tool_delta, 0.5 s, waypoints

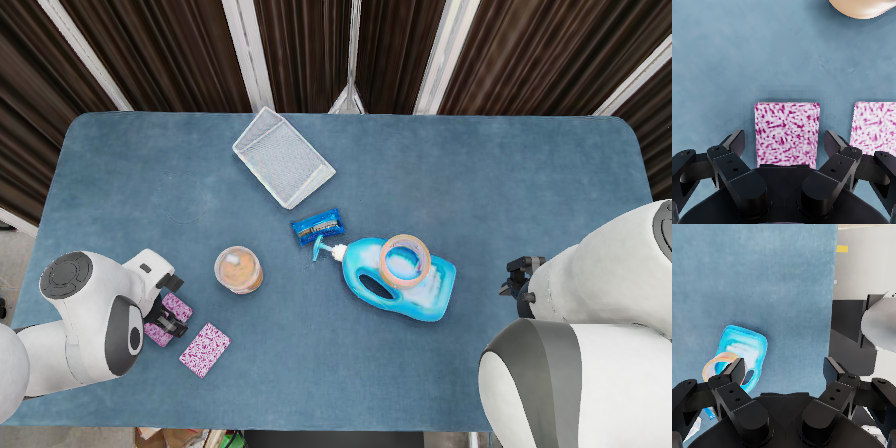R 227 579 76, -1 100 -3, -1 -3 -100, 85. L -371 854 136, 0 100 0, 81 0 -58, 85. Camera 874, -2 93 36, 100 2 0

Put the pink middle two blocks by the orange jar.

L500500500500500500468
